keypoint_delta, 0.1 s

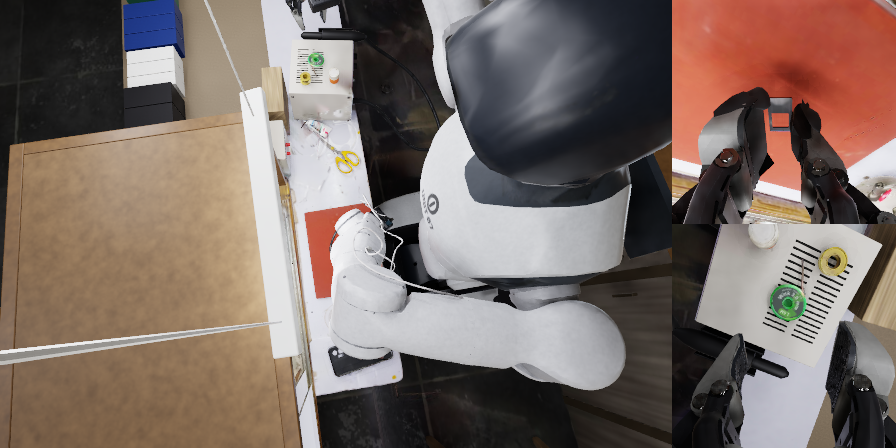R -62 796 737, 15 92 -36, -92 0 -38, 57. L 51 1061 179, 0 100 0, 63 0 -78, 13. Camera 1094, 0 97 24, 100 0 0

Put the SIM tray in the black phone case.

R500500500496500498504500502 L498487500491500509507500489
